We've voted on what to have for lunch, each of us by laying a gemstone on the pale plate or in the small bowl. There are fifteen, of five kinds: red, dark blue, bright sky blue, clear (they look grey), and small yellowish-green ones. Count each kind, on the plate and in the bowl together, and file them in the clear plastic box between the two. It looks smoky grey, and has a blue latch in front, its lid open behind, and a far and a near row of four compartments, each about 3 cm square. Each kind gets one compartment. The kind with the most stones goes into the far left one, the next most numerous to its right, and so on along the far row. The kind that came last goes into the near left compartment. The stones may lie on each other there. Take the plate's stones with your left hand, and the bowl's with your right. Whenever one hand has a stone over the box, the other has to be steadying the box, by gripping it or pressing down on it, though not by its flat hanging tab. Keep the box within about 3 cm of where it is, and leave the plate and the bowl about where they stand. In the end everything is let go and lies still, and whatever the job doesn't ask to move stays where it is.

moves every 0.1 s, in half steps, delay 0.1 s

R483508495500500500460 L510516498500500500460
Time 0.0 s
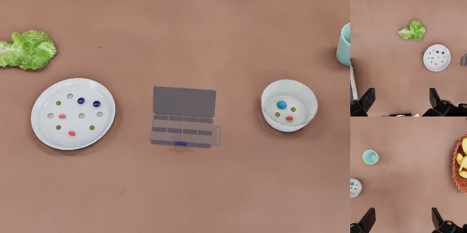C559 R645601384501600498599499487087e630546270 L385590391504600495600495494088e369546278

R465516491500500500460 L520532493500500500460
R429534483504500500460 L542564488502500501460
R410544477507498499460 L555582484502498501460
R393556469512498497460 L565600480502498501460
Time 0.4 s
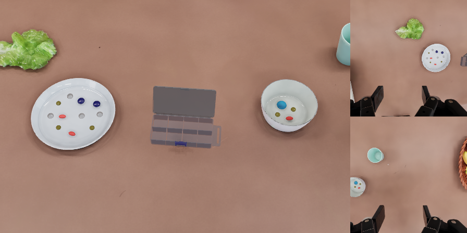C559 R633607382501600500599499488053e629545264 L393601389504600495600496494057e370545276

R389560470517500496462 L566606483502500501466
R389562470521500496472 L567608481504502502476
R389562470521500496483 L567608481504502502485
R390562472524500495494 L564608482504500502495
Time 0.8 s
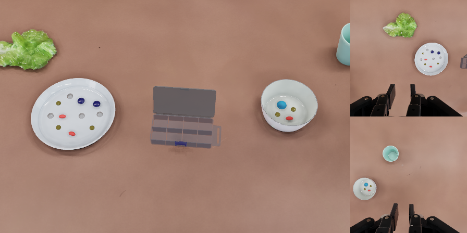C559 R609619376503599512599499489014e628542252 L407623385503600496600497493023e372544273

R389564474526500496500 L562608483
R390564472528502497500 L563610486502502501500
R393562471528502497500 L563612486
R393562476528500495500 L560612487504502502500
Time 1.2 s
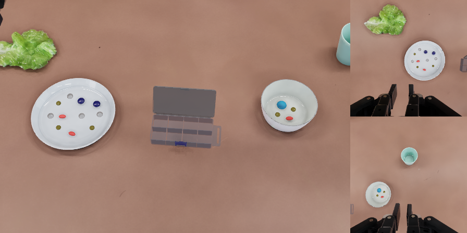C559 R585631370505595530599498488015e626542244 L421646381502600497600497492023e375546277

R393566476530500496500 L558612488
R392568478529500497500 L556612487
R391568479529500497500 L553614488501502503500
R394568483528502497500 L550616491
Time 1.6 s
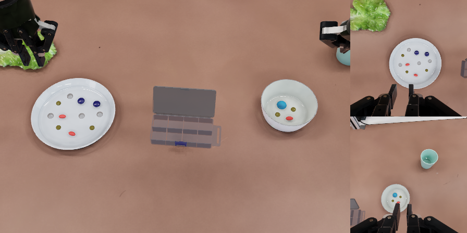C559 R562645365507587549599498489015e621543246 L432670378501600498600498490023e379549286

R393568485529502497500 L550616491504500502500
R393570485529500499500 L537608494
R393572486529500499500 L528600495
R394578487525500498500 L518578499
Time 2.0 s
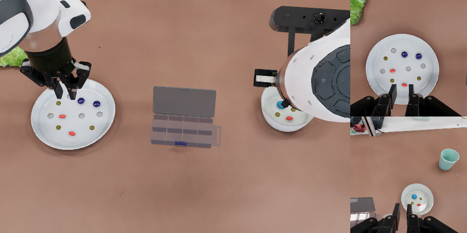C559 R541660360508576564599499488015e613546259 L441693375501600499600499490023e384556297

R394576489524500500500 L513562501503500503500
R398582489522500501500 L506540502
R404586491520498500500 L503528503
R417586495515498500500 L498512504
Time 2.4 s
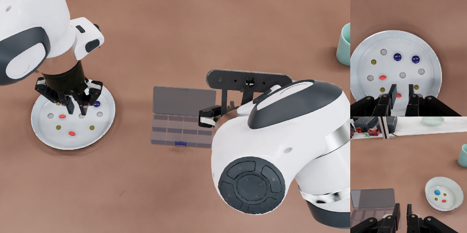C559 R520678356508566575599500489015e602556278 L443703375500600499599500490023e388560303

R428582500511500500500 L496504505
R452570505 L499498502
R462560508
R480540507502498501500
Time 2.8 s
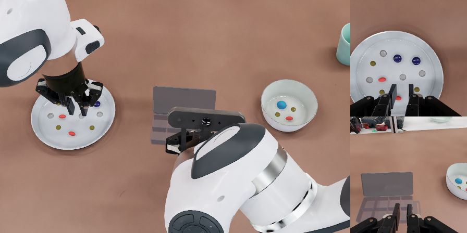C559 R509693356509563578599500489015e591568288 L442703375500600500600500490023e388561304

R489526506
R497508503
hold
hold
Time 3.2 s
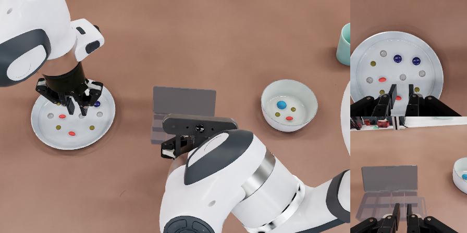C559 R508697357508562578600500490015e588572291 L442703375499600500600501490023e388561304

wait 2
R498518510 L499512506
R498532519 L498522510
R497540523 L499528513
R497530518 L502524512
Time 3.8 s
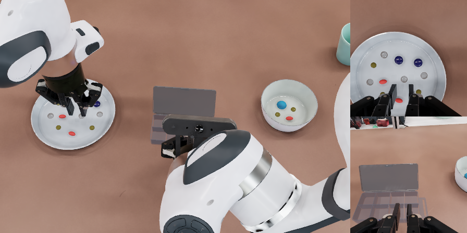C559 R508702359508562578599500490015e587574292 L442707376499600500600501490023e388562305

R494516513 L503514508
R497514507 L502514505
R499516508 L503516503
R499514508 L503518503
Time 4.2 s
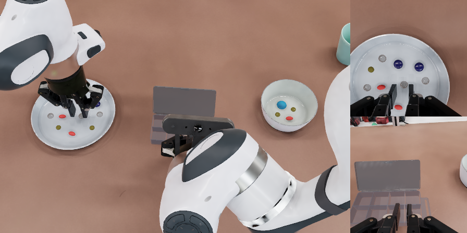C559 R508705362508562578599500490015e585578294 L442710377499600500600501490023e389565308

R499512508 L503516503
R498514506 L501516503
R498512506 L501514503
R498508504 L503510503
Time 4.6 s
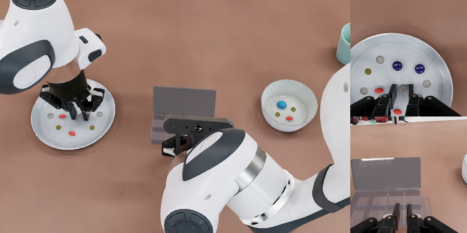C559 R508707363508562578599500490015e585579295 L442712377499600500600501490023e390566309

L503504503
hold
hold
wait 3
R500500500500500500485 L502502501500500500476
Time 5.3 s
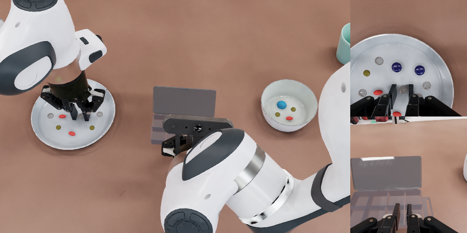C559 R507708363508562578600500490015e585580296 L442713377499600500600501490024e390566309

R500500500500500500485 L500502500500500500476
R500500500500500500487 L503502499500500500480
L503502497499500497488
L505484498499500497488
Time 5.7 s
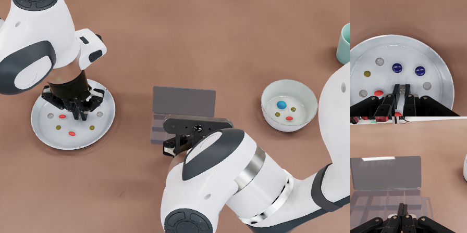C559 R507708363508562578600500490001e585580296 L442713378499600500600501490013e390566309

L508466497498500499488
L538444492
L567432485
L607454479
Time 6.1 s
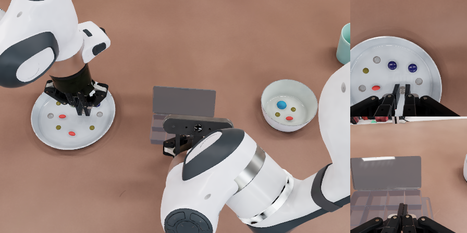C559 R507708363508562578600500490001e585580296 L450704376500600500599500490013e392565307

L617478481
L621498487
L620500490
L608498496
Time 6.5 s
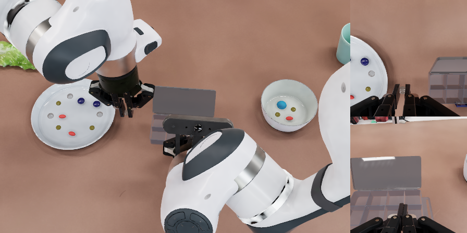C559 R507708363508562578600500490001e585580296 L478702372500600499599500490013e402571307

L598498499
L570512504
L552522505
L524524504
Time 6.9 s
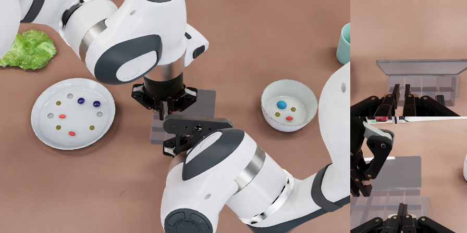C559 R507708363508562578600500490001e585580296 L492705371500600499600500490013e409578309

L509518504
L497504503
L498496506
L498496504
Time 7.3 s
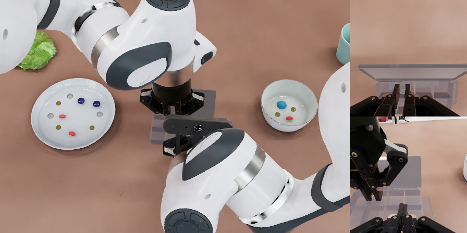C559 R507708363508562578600500490001e585580296 L494708372500600499600500490013e412581310

L498496504
L497496503
L497496503
L497496501
L498496499
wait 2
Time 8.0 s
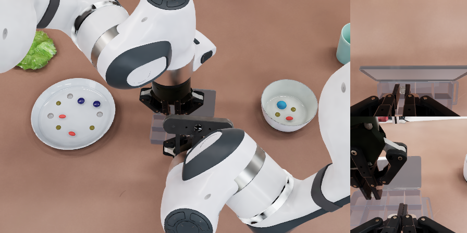C559 R507708363508562578600500490001e585580296 L493707372499600499600501490013e411581310

hold
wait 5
L502500501501500498514
L500500500501500498509
L488484497500500500508
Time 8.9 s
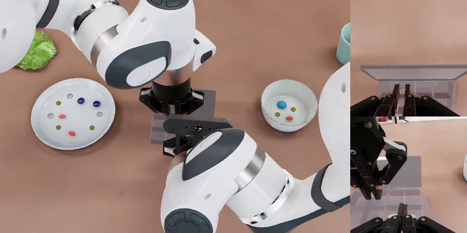C559 R507708363508562578600500490001e585580296 L493707372500600499600500490021e410579309

L478466495
L436464488
L398476480
L366496482
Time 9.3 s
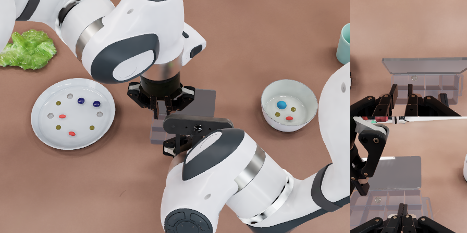C559 R507708363508562578600500490001e585580296 L481702370498600499599502490021e404572306

L364500487
L366502492
L366504497
L375506503
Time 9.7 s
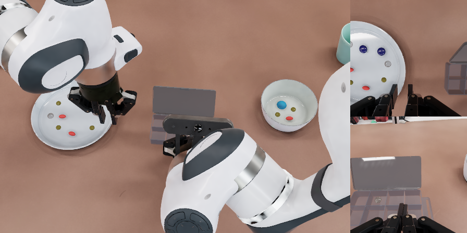C559 R507708363508562578600500490001e585580296 L453702369499600499599501490021e392562302

L384510507
L413514506
L432518506
L464520502
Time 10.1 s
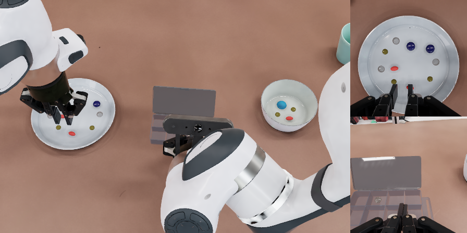C559 R507708363508562578600500490001e585580296 L432705370499600499599501490021e385558301

L481522503
L497514501
L498506504
L500498504
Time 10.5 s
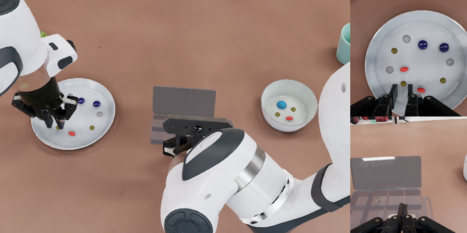C559 R507708363508562578600500490001e585580296 L430708370500600499600500490021e384559302

hold
hold
hold
L499508502
L500516500
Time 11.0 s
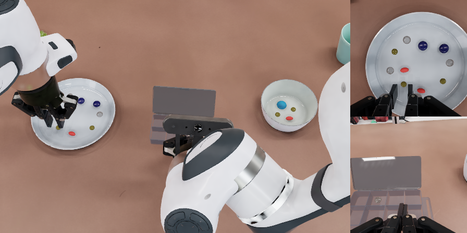C559 R507708363508562578600500490001e585580296 L430708370500600499600500490021e384559302

L502520501
L503518503
L501514503
L499514502
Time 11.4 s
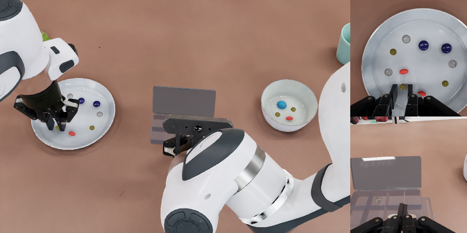C559 R507708363508562578600500490001e585580296 L430711370500600499599500490021e385560304

L501512503
L501506503
hold
hold
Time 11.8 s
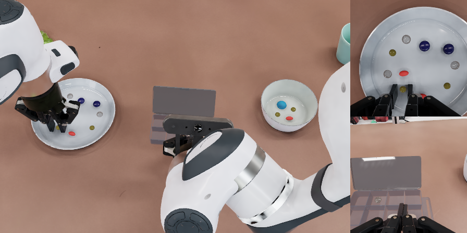C559 R507708363508562578600500490001e585580296 L430712370500600499599500490021e386561305

hold
L500502500502500501479
L500502500502500501479
L500502500500500500483
L503502499500500500491
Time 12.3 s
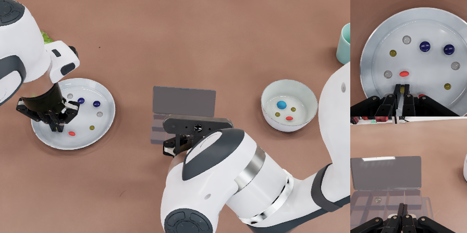C559 R507708363508562578600500490001e585580296 L430713370499600500599501490010e386561304

L507482499500500500491
L512462498500500500491
L551442494
L585438491
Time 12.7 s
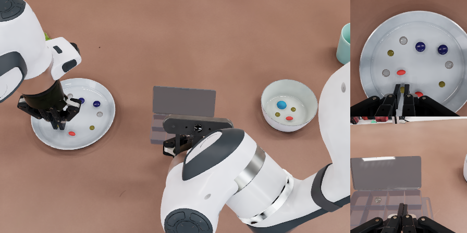C559 R507708363508562578600500490001e585580296 L433706370500600500599500490010e387560303

L625462488
L630482491
L631498500
L632500502
